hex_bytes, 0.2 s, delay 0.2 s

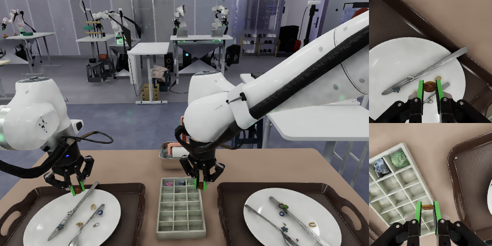R 46 490 572, -1 100 1, 92 1 -40, 23. L -328 486 555, 2 100 7, 77 -6 64, 23. Camera 572, 0 44 90, 100 1 0

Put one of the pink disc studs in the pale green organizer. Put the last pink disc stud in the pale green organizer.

83763E878816817631FFF800800800800800800FFF
